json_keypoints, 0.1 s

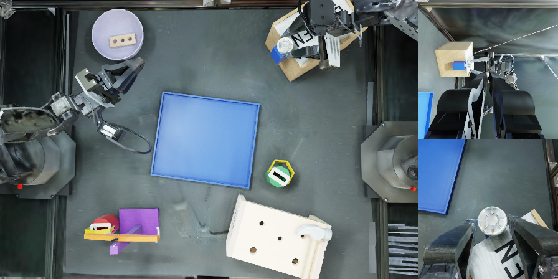R 259 -158 152, -6 75 -66, 100 8 1, 34. L 196 157 220, 52 -85 0, 1 0 100, 0. Camera 0 -8 853, 7 3 -100, 1 -100 -3
{"right": {"points": [266.1, -247.5, 231.3, 232.4, -160.1, 151.5, 286.5, -155.8, 151.8]}, "left": {"points": [133.0, 259.2, 220.1, 195.9, 157.0, 229.7, 195.8, 157.0, 209.7]}}

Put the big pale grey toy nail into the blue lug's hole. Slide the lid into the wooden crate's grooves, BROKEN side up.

{"right": {"points": [265.6, -248.2, 223.0, 237.3, -160.3, 143.3, 280.7, -156.9, 143.5]}, "left": {"points": [133.0, 259.2, 220.0, 195.9, 157.0, 229.7, 195.8, 157.0, 209.7]}}
